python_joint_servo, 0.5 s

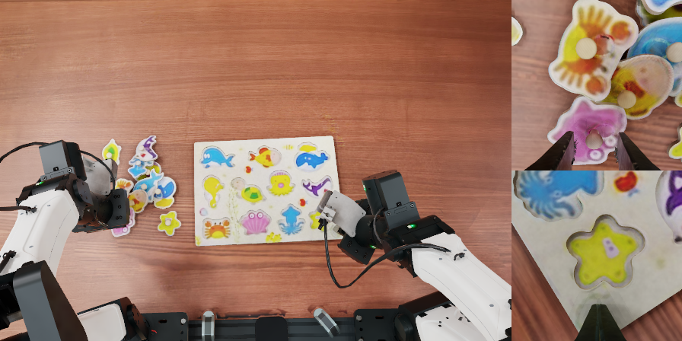R joints 18 68 20 -22 -17 -38, 184 -138 25, 22 38 -90, 86 -52 -1, 0. L joints 16 81 36 -39 8 10, 221 294 36, 15 -10 -98, 11 -99 12, 27. Camera 12 19 880, 33 0 -94, -2 -100 -1
right.servo_j([0.320, 1.188, 0.344, -0.379, -0.302, -0.656])
right.gripper.move(0.000)
left.servo_j([0.288, 1.420, 0.636, -0.672, 0.138, 0.168])
left.gripper.move(0.027)

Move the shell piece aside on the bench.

right.servo_j([0.322, 1.202, 0.315, -0.385, -0.273, -0.665])
left.servo_j([0.292, 1.485, 0.637, -0.670, 0.137, 0.173])
